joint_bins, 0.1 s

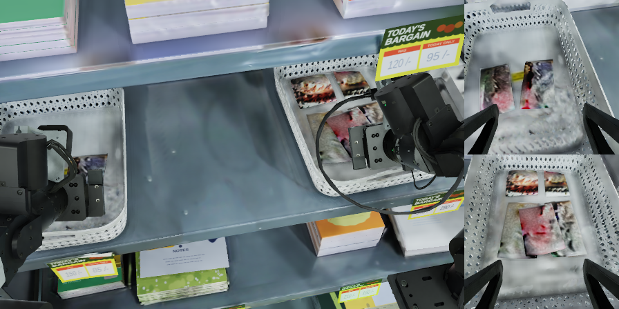R joints 29 50 21 -21 24 20, 244 -250 95, 72 -6 -70, -2 -100 7, 89. L joints -15 41 17 -17 -6 -4, 246 261 97, 74 -10 -66, -14 -99 -1, 94. Camera -205 86 695, 60 -12 -79, -19 -98 0

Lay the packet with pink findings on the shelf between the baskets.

124 132 129 130 124 124 229 130 133 129 129 130 129 241
